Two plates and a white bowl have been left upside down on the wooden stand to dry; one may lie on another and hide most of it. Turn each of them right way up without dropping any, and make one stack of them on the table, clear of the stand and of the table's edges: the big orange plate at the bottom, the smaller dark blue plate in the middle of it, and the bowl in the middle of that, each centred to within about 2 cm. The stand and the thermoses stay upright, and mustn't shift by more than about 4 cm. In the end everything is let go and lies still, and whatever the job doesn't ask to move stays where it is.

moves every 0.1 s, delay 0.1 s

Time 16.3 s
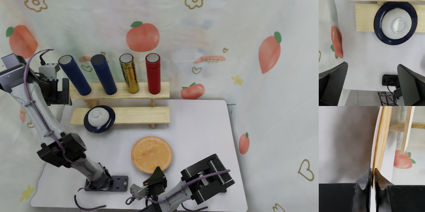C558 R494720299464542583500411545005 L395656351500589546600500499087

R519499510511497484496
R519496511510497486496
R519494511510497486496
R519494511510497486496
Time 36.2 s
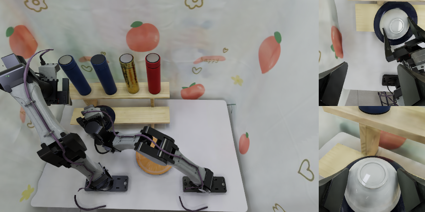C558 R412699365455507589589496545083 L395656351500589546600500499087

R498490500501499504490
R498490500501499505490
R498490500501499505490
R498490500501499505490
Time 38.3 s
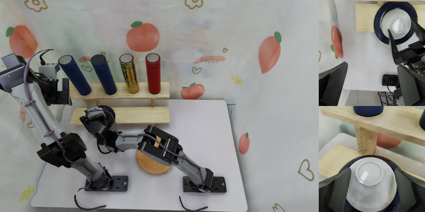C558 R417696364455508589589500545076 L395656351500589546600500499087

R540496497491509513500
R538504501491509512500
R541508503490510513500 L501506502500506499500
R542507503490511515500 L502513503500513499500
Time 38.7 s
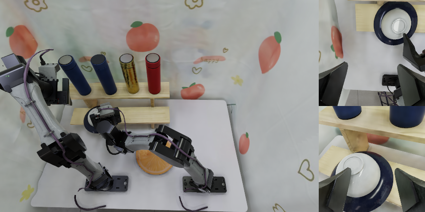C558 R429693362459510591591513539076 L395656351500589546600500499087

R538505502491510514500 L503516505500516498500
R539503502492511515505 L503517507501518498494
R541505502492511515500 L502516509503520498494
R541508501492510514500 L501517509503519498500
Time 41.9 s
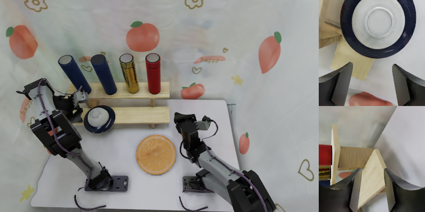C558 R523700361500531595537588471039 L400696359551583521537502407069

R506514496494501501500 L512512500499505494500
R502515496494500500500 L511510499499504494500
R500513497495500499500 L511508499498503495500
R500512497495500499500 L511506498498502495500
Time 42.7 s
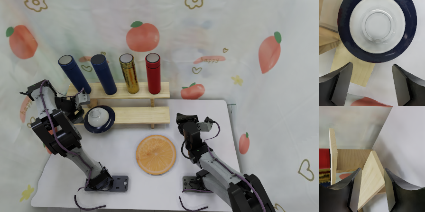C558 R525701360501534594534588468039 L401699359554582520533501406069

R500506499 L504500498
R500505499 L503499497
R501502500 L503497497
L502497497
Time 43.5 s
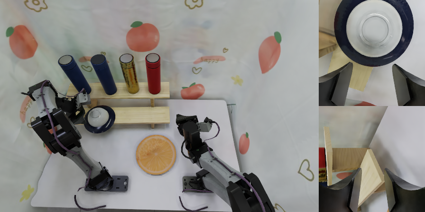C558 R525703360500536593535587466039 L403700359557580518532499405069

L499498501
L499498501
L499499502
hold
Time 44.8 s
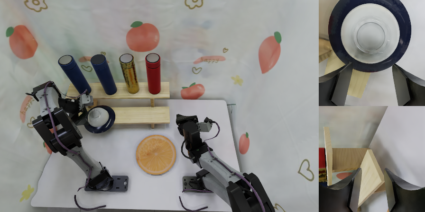C558 R525703360501536593535587466039 L406703358558580515530496405069

L513507506504497502500
L516502505504497502500
L520499502503497501500
L523498501502497501500
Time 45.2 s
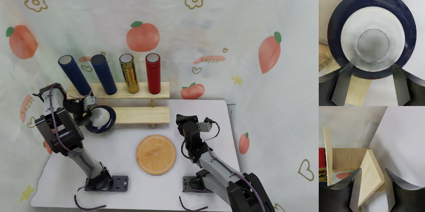C558 R525703360501536593535587466039 L409706360557581516530498405069

L524499500502497500500
L523500501502497500500
L520499503503497500500
L517498503503496501500
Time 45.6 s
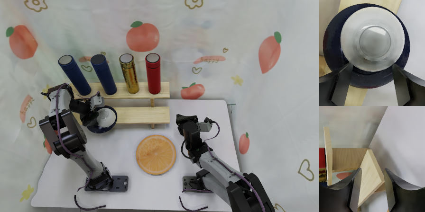C558 R525703360501536593535587466039 L417707360557581515529497404069

L515497503503496501500
L512497503504496501500
L507497504504497501500
L507497504504497501500
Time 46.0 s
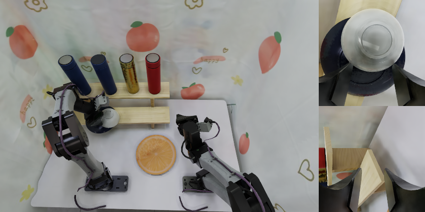C558 R525703360501536593535587466039 L422707360557581514530496405069

L507498504504497501500
L509498503504498501500
L509498503504498500500
L508498503504498500500
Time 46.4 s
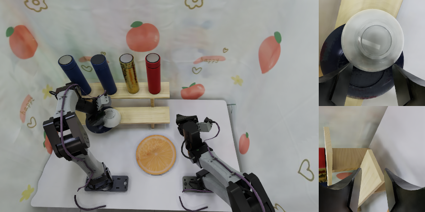C558 R525703360501536593535587466039 L424706360556581515530496405069

L505498503504497500500
L503498503504497500500
L502497503504498500500
L501497503505498501500
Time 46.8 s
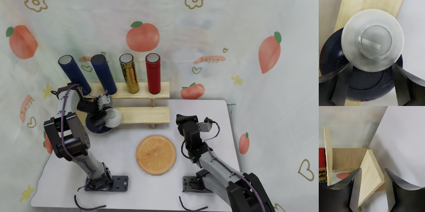C558 R525703360501536593535587466039 L425706360557581515531496405069

L501497503505498501500
L501497503505498501500
L501497503504499500500
L500498503
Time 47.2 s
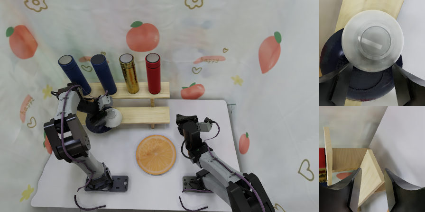C558 R525703360501536593535587466039 L426706360556581517532498405069

L500500502
hold
hold
hold
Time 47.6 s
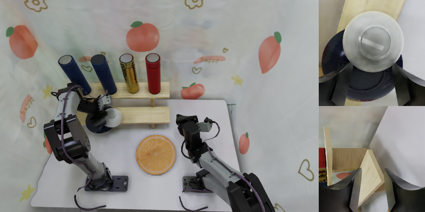C558 R525703360501536593535587466039 L426706360556581518532499405069

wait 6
L505501501
L512501501
L518501501
L521500501
L521499499
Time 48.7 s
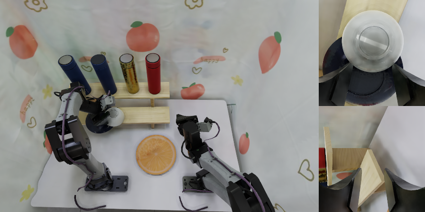C558 R525703360501536593535587466039 L429706361556581519531501405069

L521499498
L521499497498498500500
L521499497497498500500
L523501497497498500500
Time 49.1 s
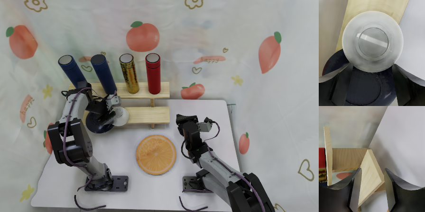C558 R525703360501536593535587466039 L436706362556580520530502405069

L525503497497497500500
L527504497498497501500
L527504498498497501500
L526502500498497502500
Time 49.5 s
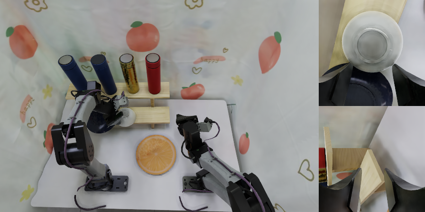C558 R525703360501536593535587466039 L446708361557580518529501404069

L526501501499496502500
L527502500498496502500
L527502499498496502500
L527503499497496502500
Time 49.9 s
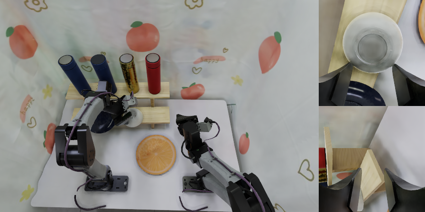C558 R525703360501536593535587466039 L456707362558580518529501404069

L527503499498496502500
L510499496498496503500
L493494494498495503500
L475481486501496506500
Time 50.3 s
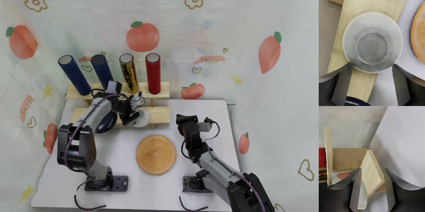C558 R525703360501536593535587466039 L464707361558579518529500404069

L466471477504497510500
L471477475508498515504
L480490477511499519500
L490507483512498521500
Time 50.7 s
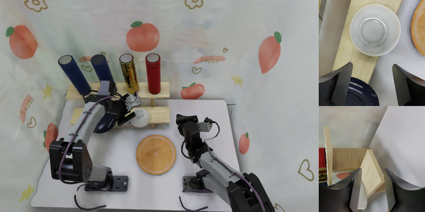C558 R525703360501536593535587466039 L459698357553580528531512406071

L497512491515496521500
L499508504521493518500
L499501513526491516500
L500496517528489514500
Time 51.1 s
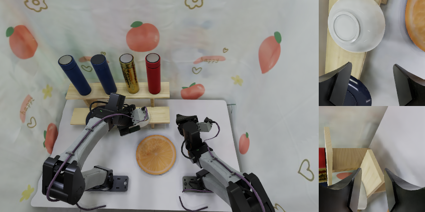C558 R525703360501536593535587466039 L461703349540584535524528407072

L501494518530488513500
L501492517530488512500
L500491516531487512500
L500488515532487512500
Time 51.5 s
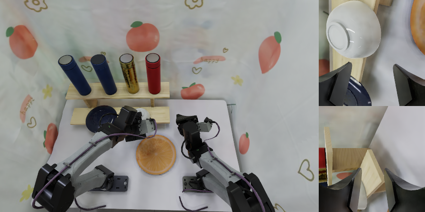C558 R525703360501536593535587466039 L465707348530579553518550415072

L499486514532487512500
L499483513533486511505
L498480513533485510505
L498480510533485510500
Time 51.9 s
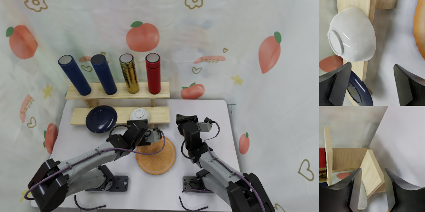C558 R525703360501536593535587466039 L469709346519568571510571430075

L498481506532485511500
L497481502532485510500
L496479500532485508500
L493478502527486505500
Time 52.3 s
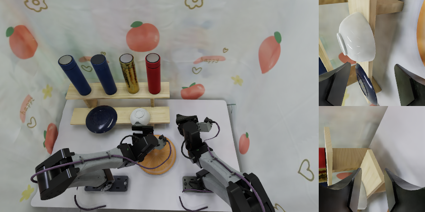C558 R525703360501536593535587466039 L472710345510551586501586449077

L492481503525486503500
L492484503523487503500
L493487502519489503500
L492488504515491501500
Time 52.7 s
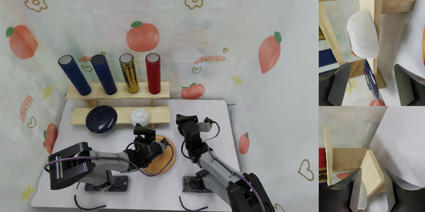C558 R525703360501536593535587466039 L472710344502535594498594465077

L493487507513492499500
L492491507511492500500
L491494508509492501500
L491493507508492501500
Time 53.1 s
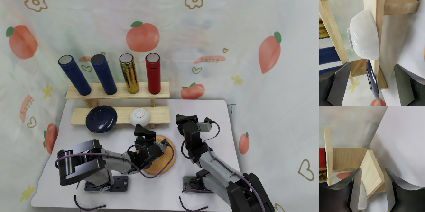C558 R525703360501536593535587466039 L472710345502528596497596472077

L490492506507492500500
L490491504506493500500
L490492503505492501500
L489493502505492502500
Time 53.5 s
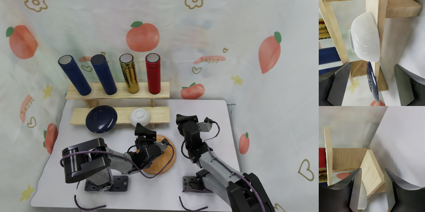C558 R525703360501536593535587466039 L473710346502526597499597474077

L489493502505492502500
L491494502504493501500
L493495501503495501500
L496496501502497500500
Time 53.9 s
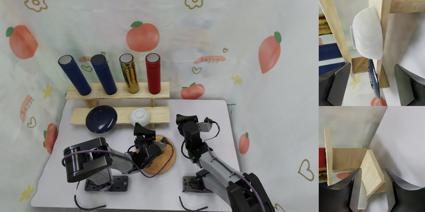C558 R525703360501536593535587466039 L471709346497523597499597477077

L499498501
hold
hold
hold
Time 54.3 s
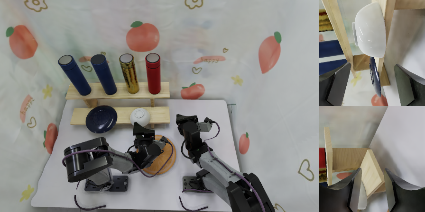C558 R525703360501536593535587466039 L470708346495521598499598479077

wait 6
L503500507
L504499513
L505499512
L509498513
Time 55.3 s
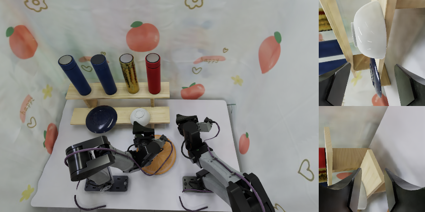C558 R525703360501536593535587466039 L469708348492521597498598478077

L510498512500503499500
L509499513499503499500
L509499509500503499500
L509499508500503498500
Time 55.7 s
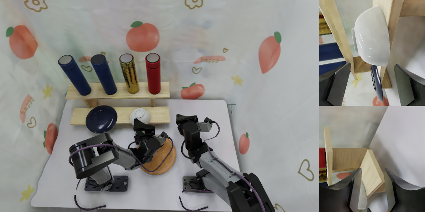C558 R525703360501536593535587466039 L469708352492522597498598478077

L509499508500503499500
L508499510500503498500
L508498511500503498500
L507499509499503498500
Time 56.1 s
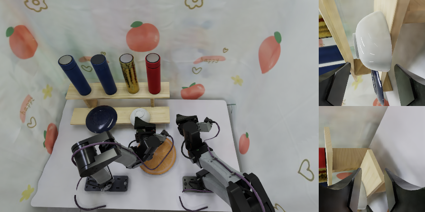C558 R525703360501536593535587466039 L470708354492522597498598478077

L507499506500503499500
L507499503500503499500
L507500502500503499500
L506500501500503499500
